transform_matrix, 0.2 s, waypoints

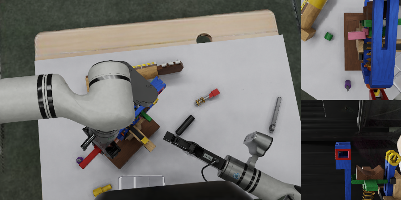R 206 -40 214, 56 83 -1, 1 -1 -100, 39. L 202 120 260, -15 20 -97, -77 -64 -1, 22. Camera 147 14 1018, 19 -2 -98, -11 -99 0
right matrix: 0.827 0.008 0.562 0.206 -0.562 -0.014 0.827 -0.040 0.014 -1.000 -0.007 0.214; gripper: 0.039
left matrix: 0.623 -0.767 -0.152 0.202 -0.740 -0.641 0.202 0.120 -0.252 -0.013 -0.968 0.260; gripper: 0.022

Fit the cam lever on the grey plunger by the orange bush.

right matrix: 0.822 0.010 0.570 0.208 -0.570 0.009 0.822 -0.038 0.003 -1.000 0.013 0.217; gripper: 0.038
left matrix: 0.624 -0.767 -0.152 0.202 -0.740 -0.642 0.202 0.121 -0.252 -0.014 -0.968 0.260; gripper: 0.000
